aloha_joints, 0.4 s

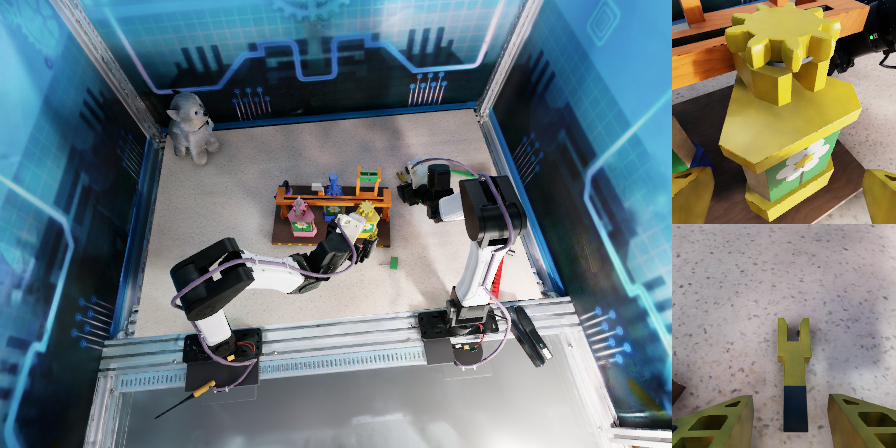R joints 1 110 41 31 -14 -12, 439 -255 17, 76 26 -60, 34 -94 3, 35. L joints -65 101 40 36 -24 -12, 253 -72 105, 72 -57 -38, -62 -79 2, 73. Camera -185 9 982, 46 -2 -89, -9 -100 -2
[-1.131, 1.757, 0.705, 0.620, -0.427, -0.208, 0.79, 0.019, 1.915, 0.709, 0.538, -0.237, -0.218, 0.38]

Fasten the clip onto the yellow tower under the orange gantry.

[-1.131, 1.756, 0.705, 0.620, -0.427, -0.208, 0.80, 0.019, 1.934, 0.716, 0.545, -0.237, -0.218, 0.37]
